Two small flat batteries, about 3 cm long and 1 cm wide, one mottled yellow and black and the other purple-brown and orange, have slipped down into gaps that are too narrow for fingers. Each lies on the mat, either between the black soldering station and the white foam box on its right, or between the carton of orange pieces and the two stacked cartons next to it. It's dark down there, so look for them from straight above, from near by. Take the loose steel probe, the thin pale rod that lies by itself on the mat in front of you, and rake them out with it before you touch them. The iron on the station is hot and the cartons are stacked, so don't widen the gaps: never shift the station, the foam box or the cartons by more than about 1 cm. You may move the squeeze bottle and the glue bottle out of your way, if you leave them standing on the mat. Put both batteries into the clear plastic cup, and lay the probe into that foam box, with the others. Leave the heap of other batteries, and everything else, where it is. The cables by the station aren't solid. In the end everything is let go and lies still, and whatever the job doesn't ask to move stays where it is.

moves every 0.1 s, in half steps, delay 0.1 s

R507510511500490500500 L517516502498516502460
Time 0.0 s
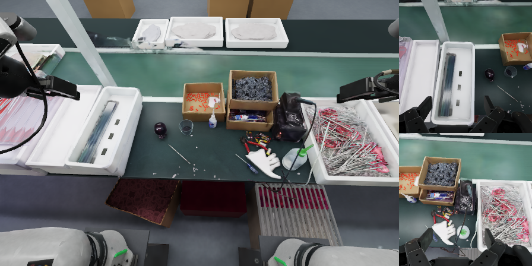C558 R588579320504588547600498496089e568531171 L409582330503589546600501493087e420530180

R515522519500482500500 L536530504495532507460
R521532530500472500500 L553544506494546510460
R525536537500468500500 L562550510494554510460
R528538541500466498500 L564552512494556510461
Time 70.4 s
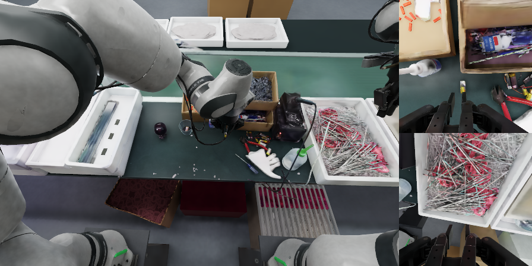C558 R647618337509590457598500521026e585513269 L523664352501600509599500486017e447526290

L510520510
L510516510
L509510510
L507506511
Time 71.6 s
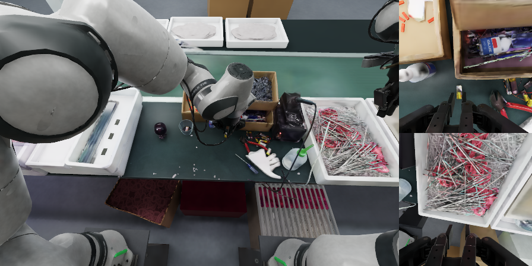C558 R647618337509590457598500521026e585513269 L525666354502600509599500486017e449529291

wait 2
L498512498500500502509
L498522498500500502509
L498530498500500500506
L502530500
L504528501
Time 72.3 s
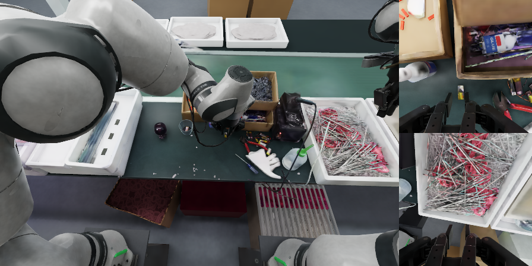C558 R647618337509590457598500521026e585513269 L524669353500600509599501486026e450530292

L505524503
L507522505
L507516505
L507514505
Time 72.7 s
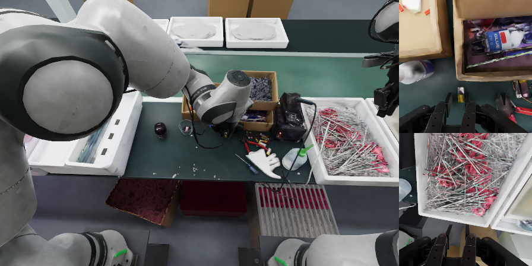C558 R647618337509590457598500521026e585513269 L524673353500600509599501486026e451532293

L507510503
L507508503
L507506503
L507506503
L507506503
L505506503
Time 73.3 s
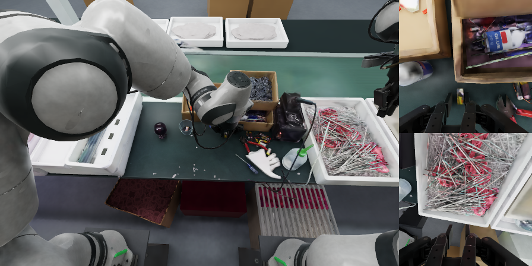C558 R647618337509590457598500521026e585513269 L524673353501600509599501486026e451532294

L504506501
L502506500
L502506498
L500506498
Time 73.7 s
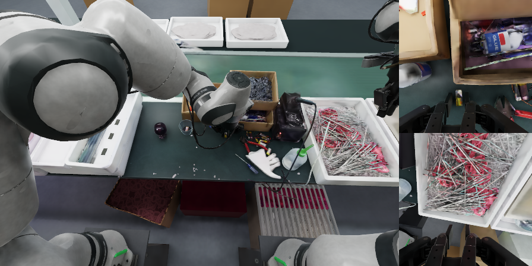C558 R647618337509590457598500521026e585513269 L525673354501600510599500486026e451532294

L500506498
L500506498
L500506498
L500506498
L500506498
L500506498
L500506498500500500474
L500506498500500500474
L497506497500500502477
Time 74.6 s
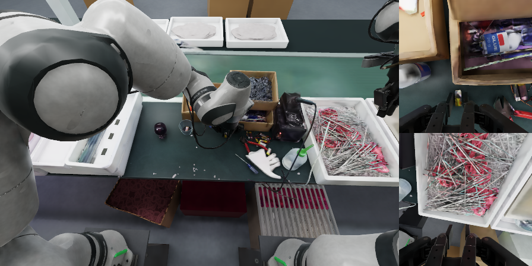C558 R647618337509590457598500521026e585513269 L525673354502599510599500486011e451532294

L497506495500500502488
L497506495498500502490
L497506495498500500490
L497506495498500500490
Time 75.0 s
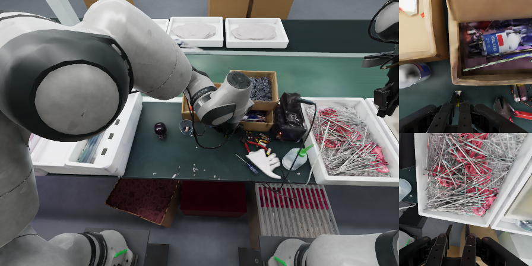C558 R647618337509590457598500521026e585513269 L525673354502599511599500486010e451531293

L497506495
L497506495
L497506495
L497506495
L495464495
L493422495494500501490
L463396500492500502490
L431374503490500502490
L401384506491502504490
L381406500491502504490
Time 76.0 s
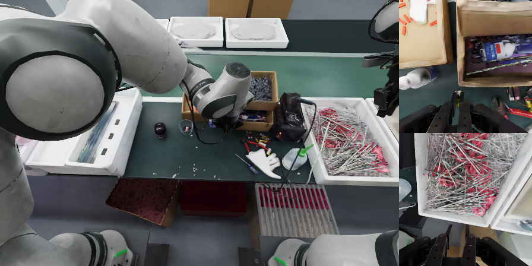C558 R647618337509590457598500521026e585513269 L521663358502600509599499488010e447528292

L382430488489504505490
L384446479488504503490
L388454476488506503490
L394454475490506502490
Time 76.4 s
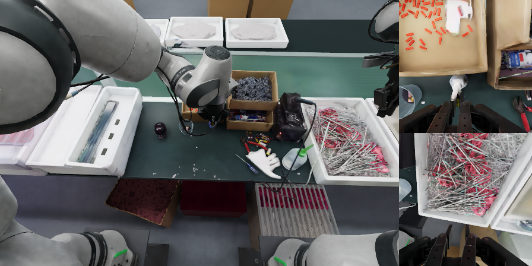C558 R647618337509590457598500521026e585513269 L506659362501600507599500489010e440522289

L392454477490506502490
L399454478490506502490
L407456478490506502490
L424460474490506502490
